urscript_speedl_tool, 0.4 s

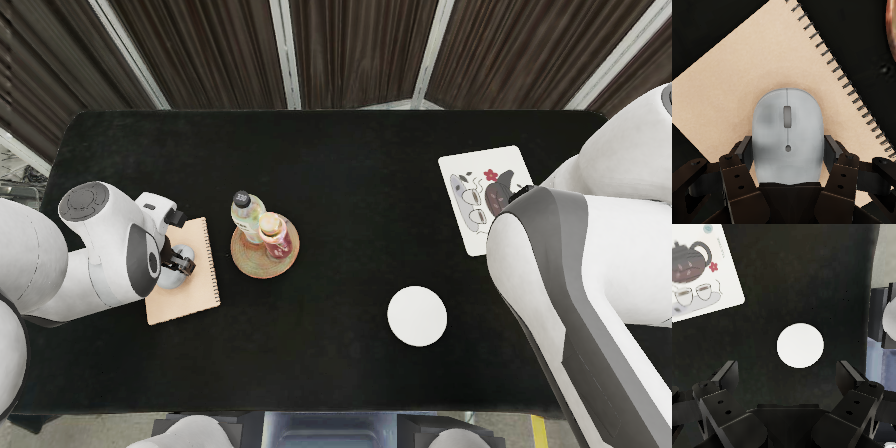R 253 551 167, -3 100 -2, -7 -2 -100, 85. L -355 823 232, -1 100 0, 94 1 -34, 59. Camera 854, 0 93 37, 100 0 0

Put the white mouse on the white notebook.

speedl(in_tool([-0.113, 0.018, 0.043, 0.00, 0.01, -0.25]), a=5) # right
rq_move(0) # right
speedl(in_tool([0.000, 0.000, -0.013, 0.00, 0.00, 0.00]), a=5) # left
rq_move(1) # left
